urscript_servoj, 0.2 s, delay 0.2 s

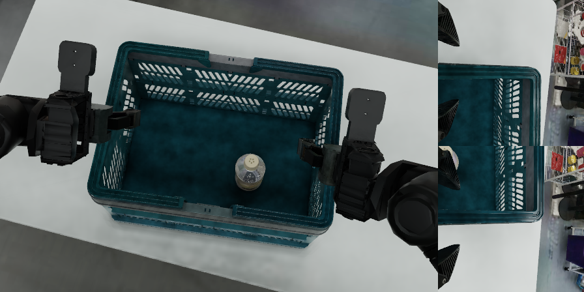R joints -52 -55 62 -106 -114 40 -58, 525 -201 261, 53 6 -84, 10 -100 0, 74. L joints -33 46 -35 -112 115 43 79, 496 219 256, 52 5 -85, 11 -99 1, 73. Camera 168 -75 1153, 32 8 -94, 25 -97 0
servoj([-0.9010, -0.9516, 1.0742, -1.8522, -1.9962, 0.6978, -1.0154]) # right
rq_move(55) # right
servoj([-0.5682, 0.8064, -0.6121, -1.9518, 2.0152, 0.7552, 1.3813]) # left
rq_move(56) # left

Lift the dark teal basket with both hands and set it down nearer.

servoj([-0.9571, -0.9693, 1.0136, -1.8871, -2.1237, 0.7659, -1.1138]) # right
rq_move(1) # right
servoj([-0.6905, 0.8679, -0.6596, -1.9949, 2.1740, 0.7253, 1.4646]) # left
rq_move(1) # left
